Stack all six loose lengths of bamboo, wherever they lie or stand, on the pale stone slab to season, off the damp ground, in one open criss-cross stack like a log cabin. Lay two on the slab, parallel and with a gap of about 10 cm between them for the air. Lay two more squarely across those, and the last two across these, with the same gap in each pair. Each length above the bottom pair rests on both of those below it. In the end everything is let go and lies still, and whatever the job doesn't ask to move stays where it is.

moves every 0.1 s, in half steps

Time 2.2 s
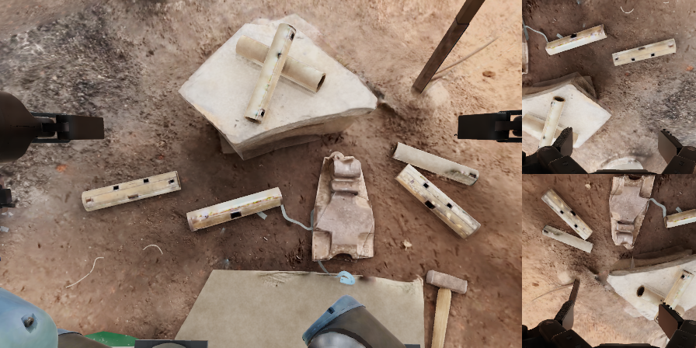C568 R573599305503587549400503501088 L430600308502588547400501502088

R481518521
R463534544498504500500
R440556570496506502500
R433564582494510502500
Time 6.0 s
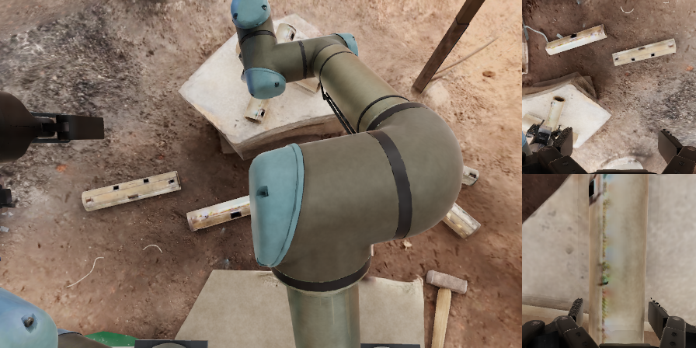C568 R500693401511596526408500539063 L430600308502588547400501502088

R500494500500500500460
R500498500500500500460
R500498500500500500460
R500498502500500500460
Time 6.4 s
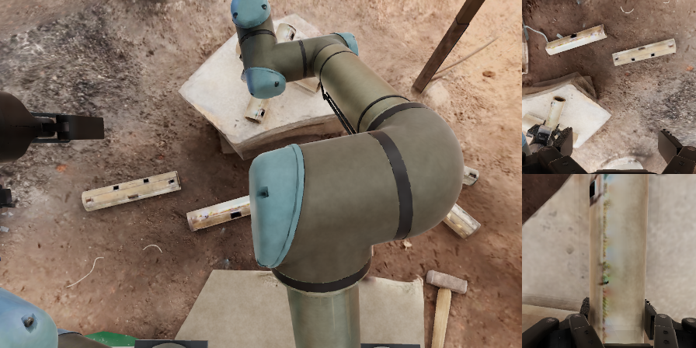C568 R500692401511596526408500539053 L430600308502588547400501502088

R500472502500500500460 L492530507498506502500
R500446500 L481562513496512504500
R494424496500494500490 L471602522490524507500
R488422493500490500490 L466618524485532511500
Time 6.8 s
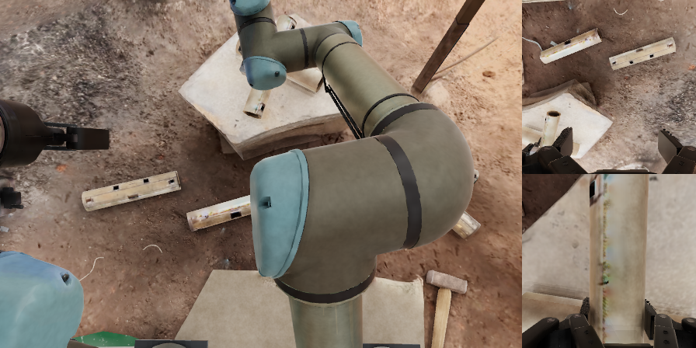C568 R500683401511596526407500537053 L427612310504590543401498512088

R481448487496474498490 L462634528481542515500
R475476484492462498490 L460638528481544515500
R471504480488444495490 L458642529481546515500
R471512478486438495490 L458642529481546515500
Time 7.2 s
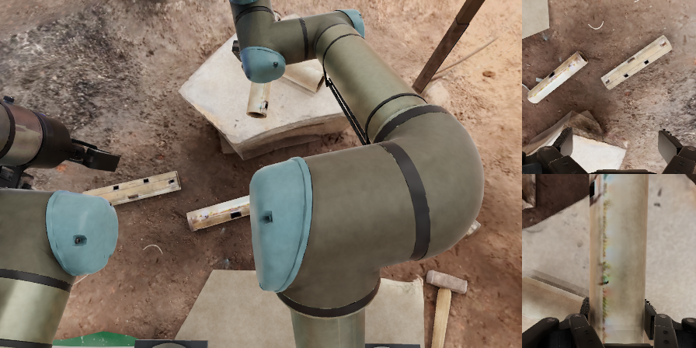C568 R496679398506597523401504512053 L420637315505595531408492539088

R471516478486434495490 L458642529481546515500
R473522478484436495490 L458642531481546515500
R473524480486436497490 L458640529481546515500
R473528480486436495490 L458640529481546517500
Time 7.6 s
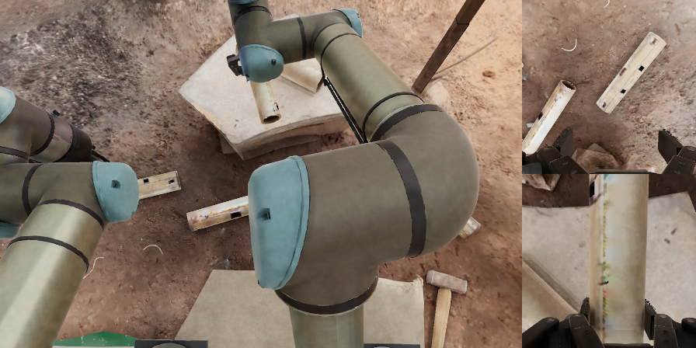C568 R491683394501599516404506471053 L412663321503598518425490565088

R475528480486434495490 L456640529479546517500
R475530480484434495490 L456642529479546517500
R477528483484436495490 L456640529479546515500
R475530482486436495490 L456640531481546515500
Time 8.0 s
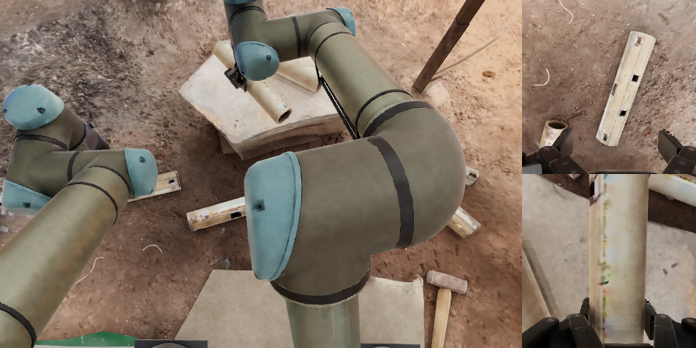C568 R487687391500600507421504439053 L405685325497600506445493583088

R479528485488446495490 L458634531483542513500
R483524485490454497490 L460628530485538513500
R481526485492470500490 L466608524487528509500
R477530483494480500490 L471594520492522507500
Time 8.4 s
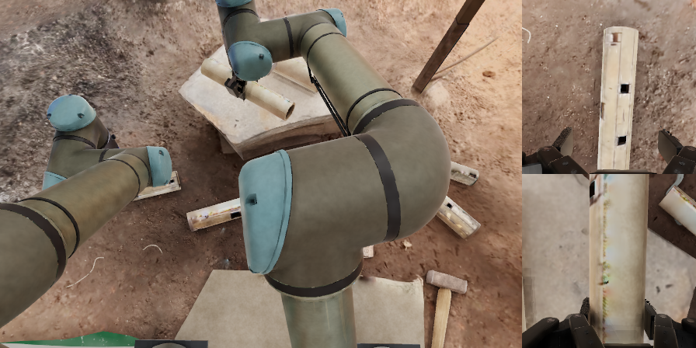C568 R484692388500600501444501417053 L398711331489599497468499595088

R483522489498492500490 L483552513496510504500
R492512494 L492522505
R500506498
hold
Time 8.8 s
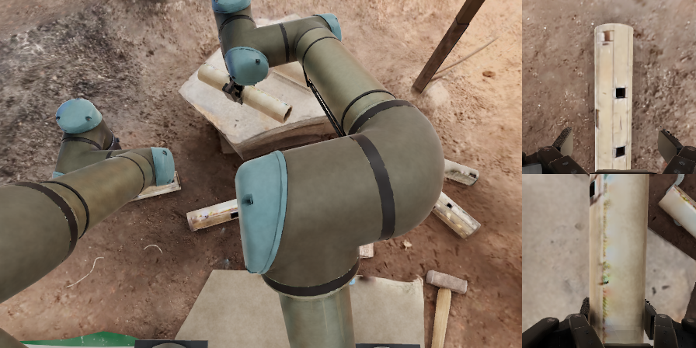C568 R482694387500600500446500416053 L396715332488599496472500596088

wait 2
R502512500 L496526502
R504526502 L494554502
R504532502 L490582499
R504532500 L488590495
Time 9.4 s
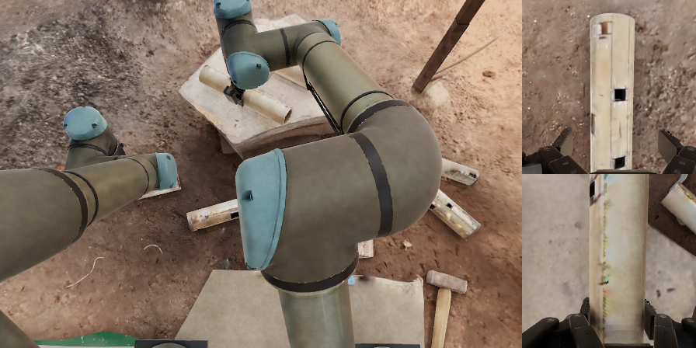C568 R482697387500600501446501416053 L395725333488599497471500596088

R502524498 L488582495
R502522498 L492572496
R500514500 L494554496
R500510500 L494546498
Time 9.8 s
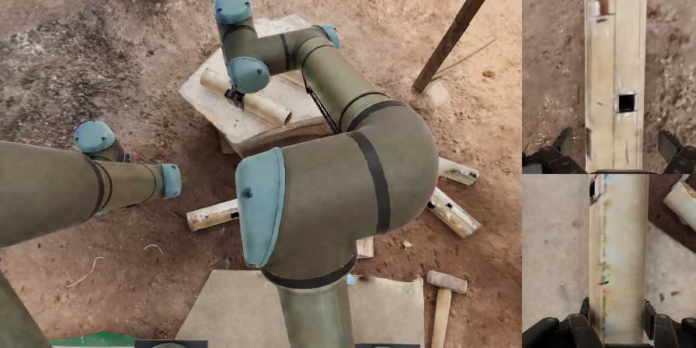C568 R483700387500600500446501416053 L394737332488599496471500596088

R500504500498500500535 L496522498500500500460
R500504500498500500535 L500504500500500500460
R500504500498500500535 L500494500500500500460
R500504500500500500527 L500496500500500500460
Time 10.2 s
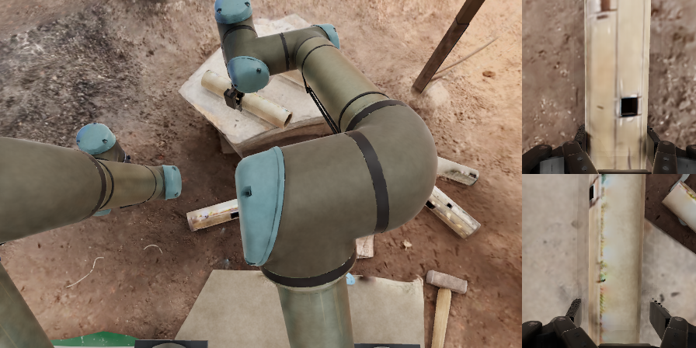C568 R483700387501600500446500416073 L393738332488599496471500596060

R500502502500500500514 L500500500500500500460
L500500500500500500460
L500500500500500500460
hold
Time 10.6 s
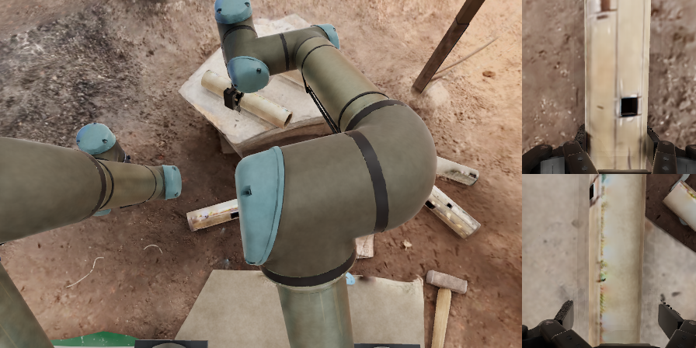C568 R482701387501600500446500416088 L393738332488599496471500596059

hold
R510470493 L500476500
R521442487 L500454500
R544412475 L504420502
R558406468500502500500 L508408504
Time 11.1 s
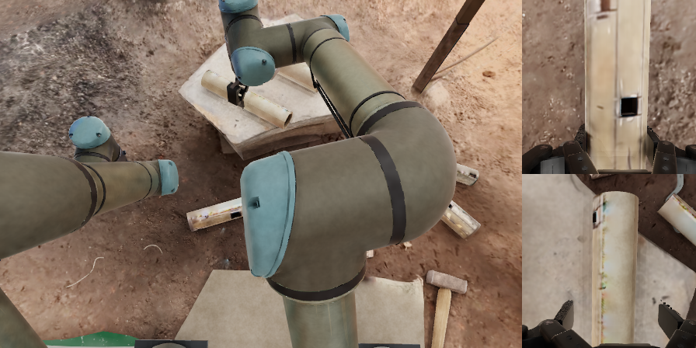C568 R487691384501600499446500416088 L394729332488599496471500596059

R591428454500504500500 L523390521502494500490
R613458447500506500500 L536386536502488498490
R630494440502508502500 L553384551502482496490
R630510442502508502500 L561390556502480496490
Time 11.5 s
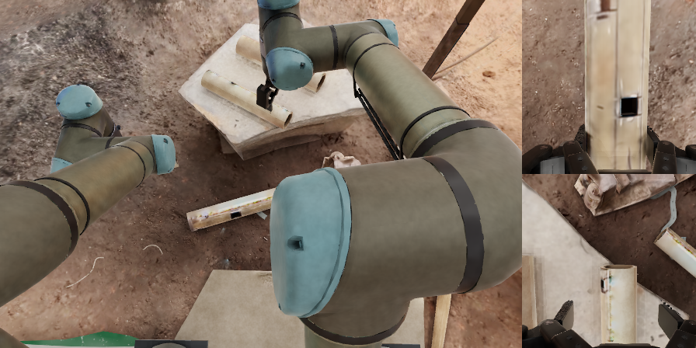C568 R508684374500600500443500418088 L400709338489599496464500593059

R628526442502508502500 L568396564504478496490
R626534444500506500500 L570400566504478496490
R624540444500508500500 L574406571504478494490
R626542446500508500500 L578410573502480494490
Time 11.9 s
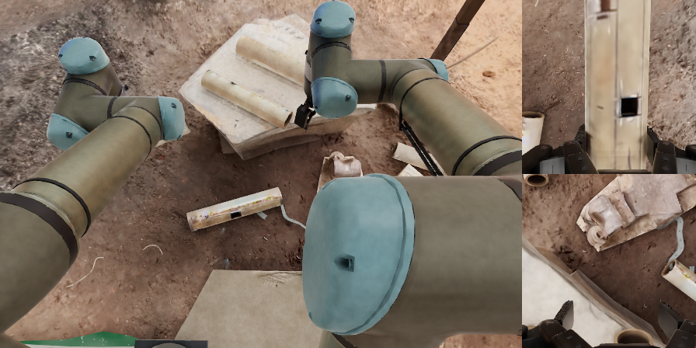C568 R531691364500600500439499421088 L413691351492600497451499587059

R626544446502508500500 L583420577502480496490
R626544446502506500500 L585426579504480496490
R624544445502506500500 L591442584504478496490
R624544445500508500500 L593448586502478494490
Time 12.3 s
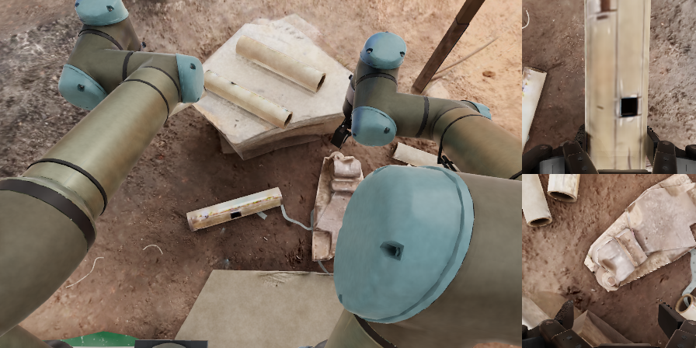C568 R553699354500600500436500423088 L428677365495600499440498580059

R624544445500508500500 L597462592502478496490
R624544445500508500500 L597468592502478496490
R626544446502506500500 L598482594502478496490
R626544446502506502500 L600486594502480494490
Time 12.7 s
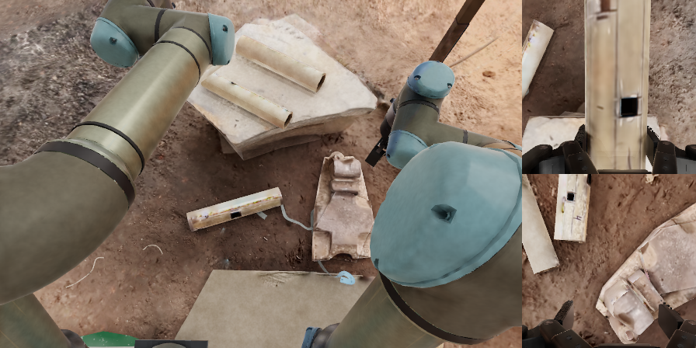C568 R576707345499600501432500427088 L446672382498600500430498571059

R626546444500508502500 L602498594502480494490
R624548444500508500500 L602500594502480496490
R624548444500508500500 L602506594502478496490
R624548444500506500500 L600506594502478496490
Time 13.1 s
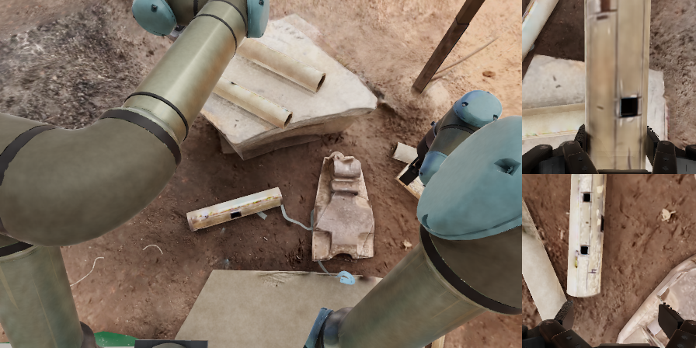C568 R596715336499600501429500429088 L462671398500600502422499563059

R622546445500506502500 L591518584502482496490
R617546447500506500500 L580524575502486498490
R599538456 L555540549500492498490
R582532463 L536548534
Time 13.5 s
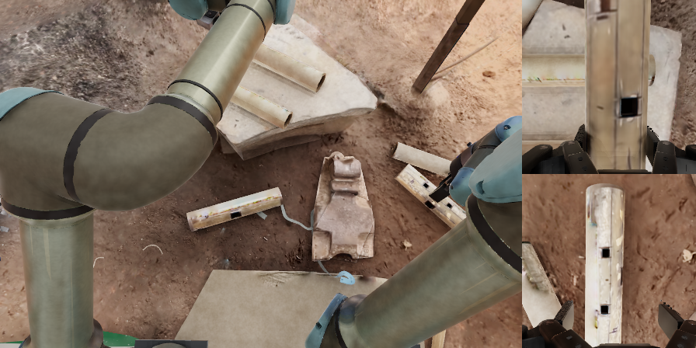C568 R617723327499600501426500432088 L476674412502600504416499555059

R545516479 L515538513
R521506491 L510518507
L502502500
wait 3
R502526502502502500500 L500514500500498502490
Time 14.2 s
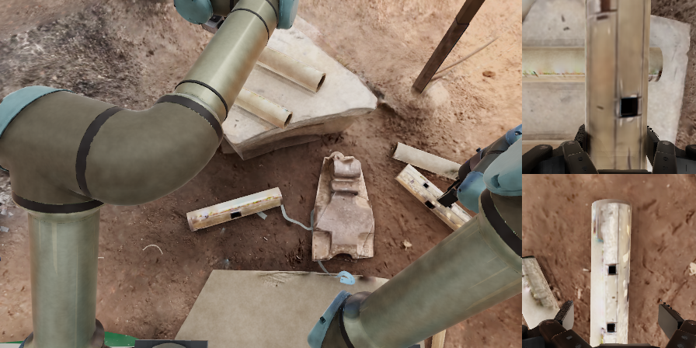C568 R623725324499600501426500432088 L478679413502600503416500554059

R502554504 L500526498498498502490
R500582504502502502500 L500532498
R498588502 L500528498
R498580502 L500522500
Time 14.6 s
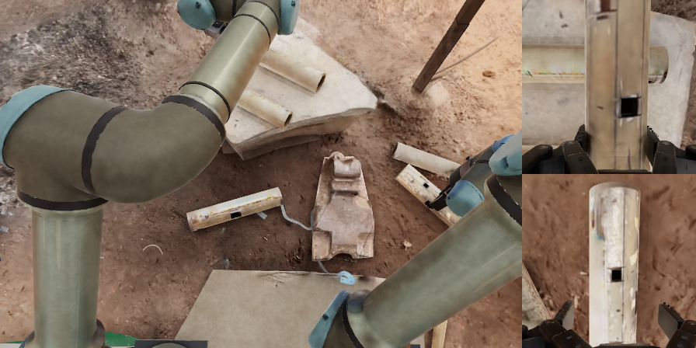C568 R623737325498600502426500433088 L478683413501600502416500554059

R500570502 L500518500
R500554502 L500512498
R500546502 L500506498
R498522502502500502460 L500502498500498500529
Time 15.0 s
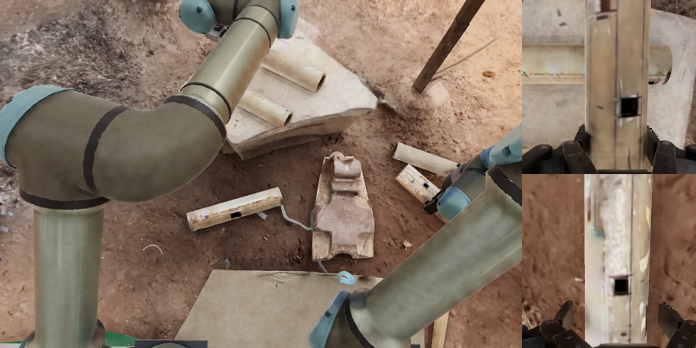C568 R623748325498600502426500433087 L478686413501600502416500554059

R498504502502500502460 L500498500500498500529
R500494500500500500460 L500498500500498500529
R500496498500500500460 L500498500500500500522
R500500498500500500460 L500500500500500500508
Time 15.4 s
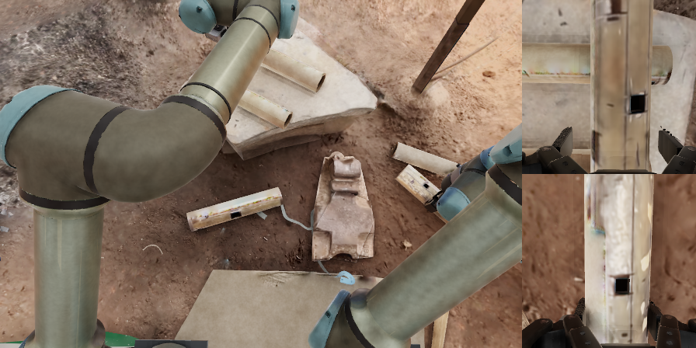C568 R623748325498600503426500433061 L478686413501600502415500553088

R500500500500500500460
R502498500500500500460
hold
hold
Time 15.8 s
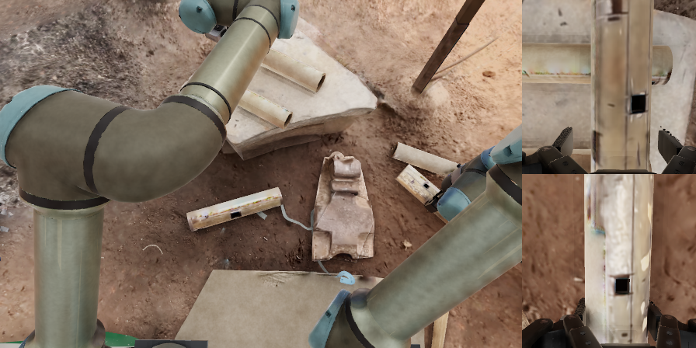C568 R623748325498600503426500433061 L478686413501600502415500553088

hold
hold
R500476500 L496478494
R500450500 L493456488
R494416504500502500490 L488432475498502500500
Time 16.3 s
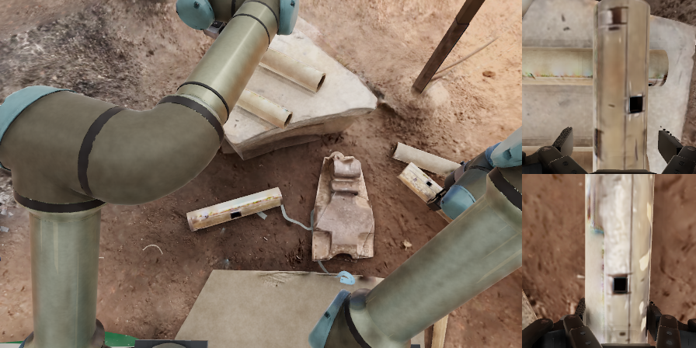C568 R623744325498600503426500433061 L478683412501600502415500553088

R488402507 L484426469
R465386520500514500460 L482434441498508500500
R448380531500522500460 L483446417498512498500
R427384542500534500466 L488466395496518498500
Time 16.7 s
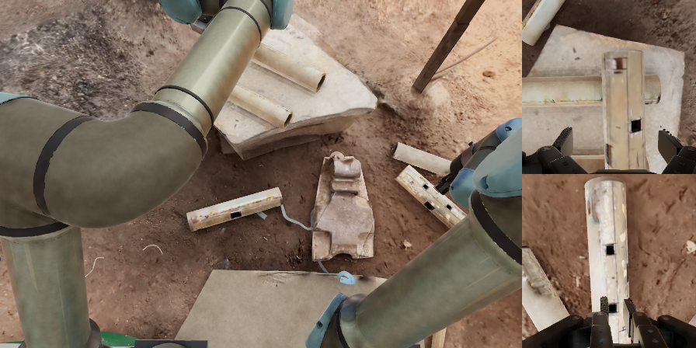C568 R617722329498600503420500440012 L475670400502600500418501557088

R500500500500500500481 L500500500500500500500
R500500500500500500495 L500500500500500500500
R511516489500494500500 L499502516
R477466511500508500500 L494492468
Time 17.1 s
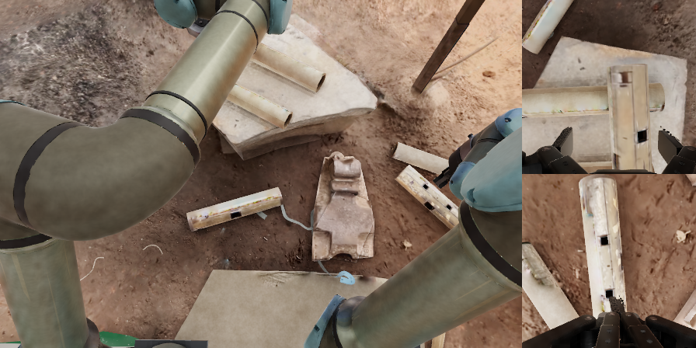C568 R615719330498600503418500442000 L474669398502600500419502558088

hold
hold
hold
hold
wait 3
